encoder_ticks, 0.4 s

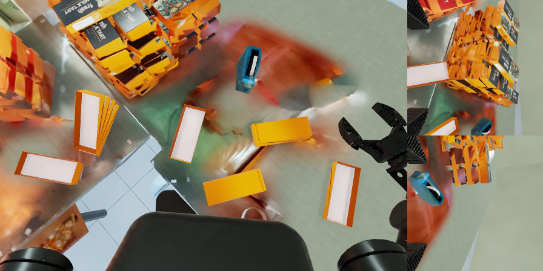R joints 34 -20 -43 -118 -29 17 49, 371 -435 353, 89 38 -27, 39 -92 -2, 105. L joints 30 36 78 -122 12 50 -91, 266 552 497, 73 -37 -57, -46 -89 -2, 105. Camera 150 1 973, 24 -1 -97, -2 -100 0
2431,1817,1554,711,1724,2244,2610,105,2386,2462,2932,656,2181,2618,1015,105

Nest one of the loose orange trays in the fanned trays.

2431,1817,1554,711,1724,2244,2610,105,2389,2474,2886,666,2190,2632,1066,105
